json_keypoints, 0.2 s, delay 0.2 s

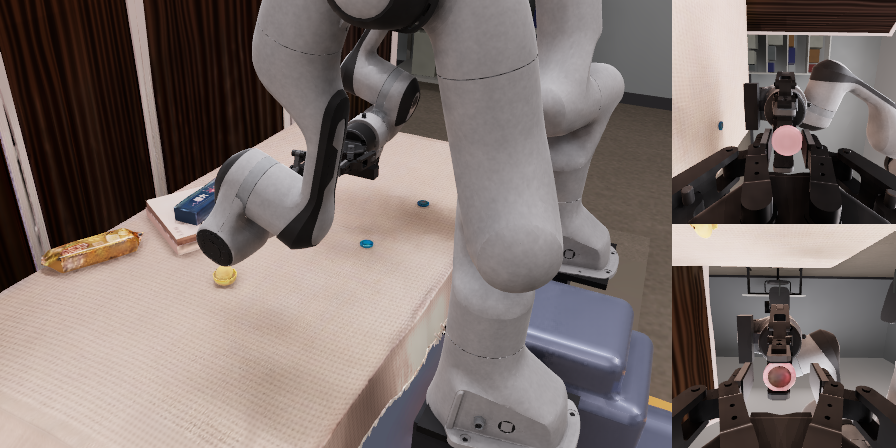R 397 -13 207, -1 100 0, -100 -1 0, 52. L 400 14 210, 0 -100 -1, 0 -1 100, 29. Camera -123 952 715, 40 -77 -50, -89 -46 1
{"right": {"points": [398.4, -132.8, 207.4, 433.3, -12.5, 207.3, 361.4, -13.1, 207.3]}, "left": {"points": [399.4, 133.6, 212.2, 399.8, 13.3, 234.8, 399.9, 14.0, 186.2]}}

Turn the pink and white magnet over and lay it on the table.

{"right": {"points": [397.8, -163.1, 209.0, 433.4, -43.1, 204.8, 361.3, -43.4, 204.4]}, "left": {"points": [393.0, 156.1, 209.6, 394.2, 35.7, 210.4, 394.2, 37.2, 190.4]}}
